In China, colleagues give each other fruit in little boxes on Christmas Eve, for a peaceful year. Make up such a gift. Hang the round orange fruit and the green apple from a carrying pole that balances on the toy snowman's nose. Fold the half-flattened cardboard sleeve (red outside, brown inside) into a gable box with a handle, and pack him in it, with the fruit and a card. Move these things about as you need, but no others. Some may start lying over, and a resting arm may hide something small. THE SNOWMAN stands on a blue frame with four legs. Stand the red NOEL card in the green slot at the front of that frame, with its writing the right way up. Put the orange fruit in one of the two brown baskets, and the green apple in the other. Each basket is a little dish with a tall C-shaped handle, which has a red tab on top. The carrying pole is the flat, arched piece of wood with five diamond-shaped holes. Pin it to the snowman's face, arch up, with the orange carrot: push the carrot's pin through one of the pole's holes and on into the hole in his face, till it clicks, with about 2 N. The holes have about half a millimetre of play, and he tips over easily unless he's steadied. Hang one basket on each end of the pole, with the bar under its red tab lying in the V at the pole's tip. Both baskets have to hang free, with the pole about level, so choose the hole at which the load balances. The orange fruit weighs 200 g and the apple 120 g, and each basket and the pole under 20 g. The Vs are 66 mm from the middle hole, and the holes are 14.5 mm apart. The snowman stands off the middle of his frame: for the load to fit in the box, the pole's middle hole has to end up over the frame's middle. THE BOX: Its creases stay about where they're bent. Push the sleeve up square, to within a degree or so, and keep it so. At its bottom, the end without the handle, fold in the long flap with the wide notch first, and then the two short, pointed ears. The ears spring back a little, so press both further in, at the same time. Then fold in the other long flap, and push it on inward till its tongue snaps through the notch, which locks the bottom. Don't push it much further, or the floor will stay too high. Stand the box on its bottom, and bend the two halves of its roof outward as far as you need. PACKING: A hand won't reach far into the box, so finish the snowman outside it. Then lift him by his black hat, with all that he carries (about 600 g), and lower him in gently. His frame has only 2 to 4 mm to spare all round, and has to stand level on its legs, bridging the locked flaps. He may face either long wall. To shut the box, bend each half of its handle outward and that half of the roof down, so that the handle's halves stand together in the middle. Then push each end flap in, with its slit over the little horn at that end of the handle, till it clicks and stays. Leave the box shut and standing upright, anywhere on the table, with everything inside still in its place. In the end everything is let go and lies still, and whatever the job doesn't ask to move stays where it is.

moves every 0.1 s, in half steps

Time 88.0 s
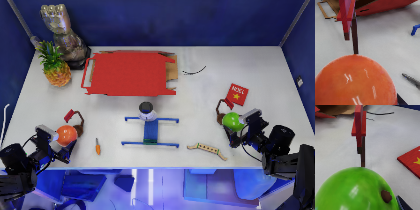C559 R572698354453536580586500551076 L421699339547535581587498450071

R482494529 L504500532502494502490
R486494525 L504500530502494502490
R482494527 L506502532
R482494527 L506502530
